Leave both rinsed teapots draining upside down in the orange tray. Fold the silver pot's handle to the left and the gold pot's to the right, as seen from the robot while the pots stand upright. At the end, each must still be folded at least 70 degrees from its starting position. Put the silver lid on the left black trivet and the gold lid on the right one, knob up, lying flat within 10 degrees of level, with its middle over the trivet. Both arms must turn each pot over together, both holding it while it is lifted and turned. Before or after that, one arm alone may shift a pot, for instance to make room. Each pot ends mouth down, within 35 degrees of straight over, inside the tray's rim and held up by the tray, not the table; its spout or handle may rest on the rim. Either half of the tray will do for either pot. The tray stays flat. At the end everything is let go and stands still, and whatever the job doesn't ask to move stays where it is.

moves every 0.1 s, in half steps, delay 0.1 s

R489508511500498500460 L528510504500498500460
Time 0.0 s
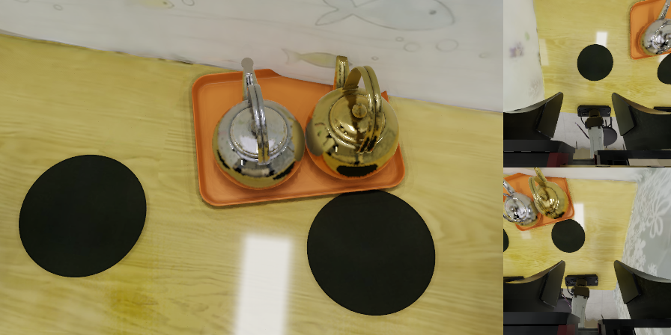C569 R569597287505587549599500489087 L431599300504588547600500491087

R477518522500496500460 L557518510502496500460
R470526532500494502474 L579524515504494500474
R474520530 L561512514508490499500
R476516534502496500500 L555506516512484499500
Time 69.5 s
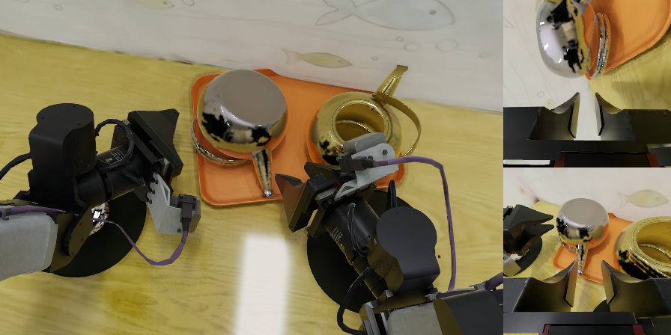C569 R516656309450515585586526545042 L473658327568547556468588465027

R518496443467486520500 L494514474451470489500
R518508439460486525500 L499504484449462489500
R516516439456484529500 L509488489451458489500
R514516439454482531500 L513482487451456487500
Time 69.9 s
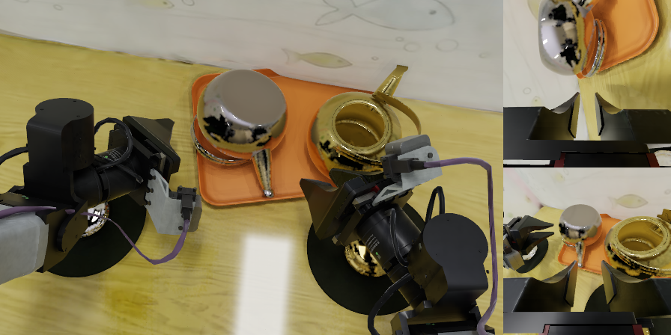C569 R523651304450519584583537541042 L474659324565555552477580444027

R514512441454482535500 L515484483447452488500
R512508445454482537500 L517484479447452490500
R511498453457482539500 L522478476447452490500
R511486463461482541500 L526472472447450490500
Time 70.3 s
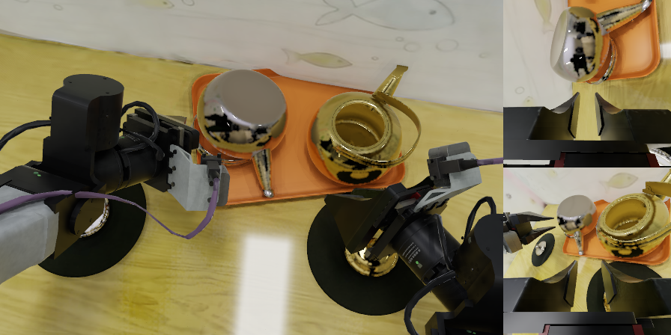C569 R531652299447526580577555533042 L480654323561562549492566425027

R516476473465482543500 L530468468447450490500
R516474477467482542500 L532464466447448490500
R517474481467482544500 L534464464447448492500
R517478485465480547500 L535466461447448494500
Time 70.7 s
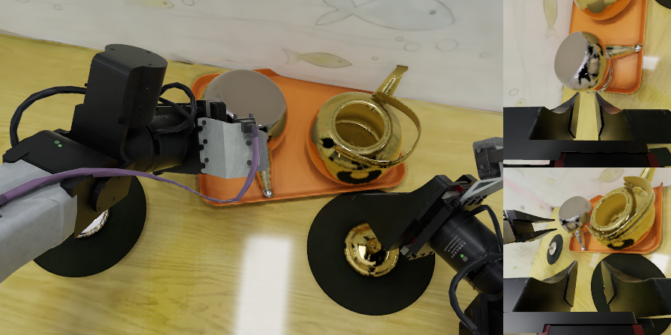C569 R539648298443527578568569526042 L488647319558569544510548413027

R521484489463482549500 L537474461445448494500
R522484492463482549500 L537486459444448496500
R522484494465482549500 L535498459442448500500
R520486499467482548500 L535498457442448502500
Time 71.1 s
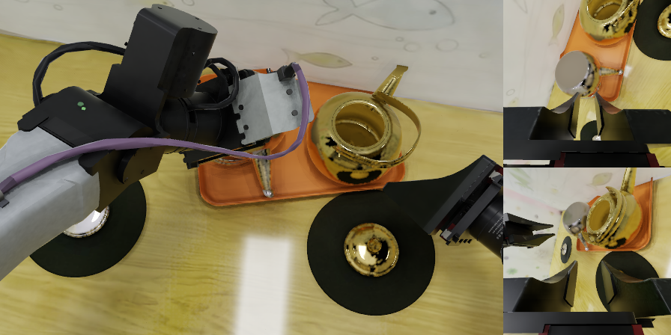C569 R547645301437527573554583516042 L498638316555574539528527408027

R505492492477482540500 L518506467458458505500
R501496492479482538500 L514506469458458505500
R500494494479484538500 L512510471460460507500
R504492498482486533500 L517506479466464504500
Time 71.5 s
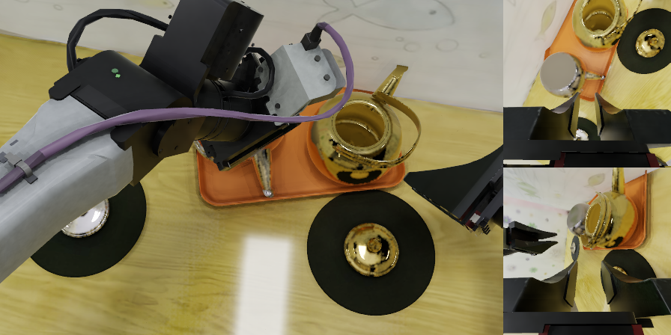C569 R551646303432526568543590508042 L503636312551580532543509410027

R502494498480486533500 L517508479466464506500
R498496496480486533500 L512510477466466506500
R498498498482486533500 L513510483468466506500
R493496492484488531500 L507512483474472508500
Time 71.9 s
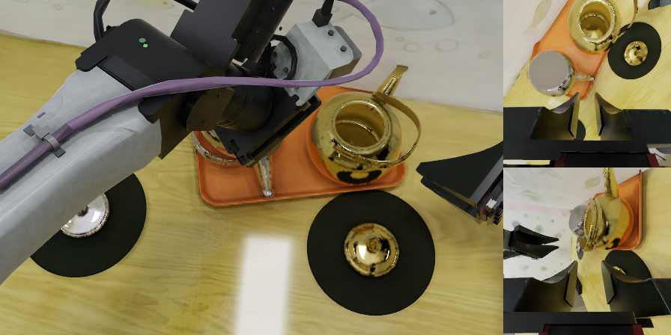C569 R555646306429526565536593503042 L507634310549583527553496415027

R489494493484488533500 L507514483472472508500
R490494495482488533500 L509514483470470508500
R490494499482488535500 L511516485468470506500
R486492497477486538500 L507520483462466507500
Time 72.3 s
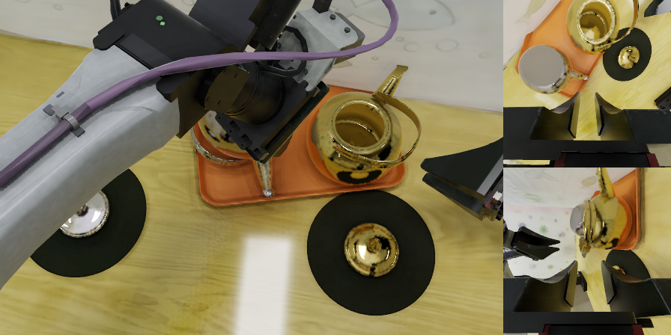C569 R556648307426525562530595497042 L509634310546586523562487422027

R480490495475486540500 L503522482456462505500
R477488492478488536500 L499520484464468506500
R477486486484490531500 L495518482472478506500
R477484484488492529500 L493514486482484507500
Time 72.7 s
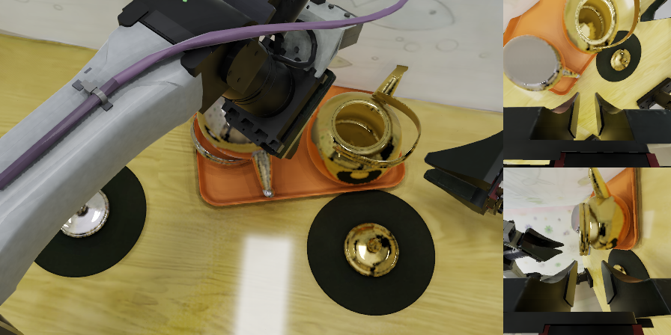C569 R556649308422525558524597490042 L510635308544589515570477432027

R479482489492494525500 L493512492488488507500
R481484491494494524500 L494514496490490507500
R481484491494494524500 L494516498492490507500
R483486493495496520500 L494514498494492506500
